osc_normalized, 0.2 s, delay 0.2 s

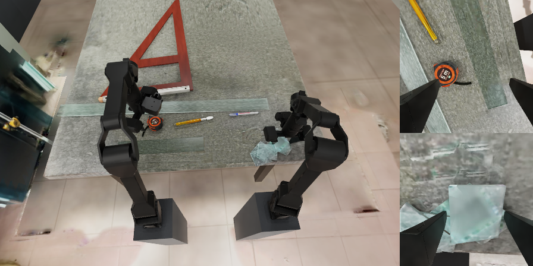R 269 -310 18, -6 5 -100, -1 -100 -5, 73. L 334 232 160, -5 -12 -99, -94 33 1, 86. Camera -116 44 848, 48 -1 -88, -6 -100 -2

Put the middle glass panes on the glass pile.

[-0.001, -0.005, -0.002, 0.003, 0.005, -0.003, -0.08, 0.000, 0.000, 0.000, 0.000, 0.000, 0.000, -1.00]
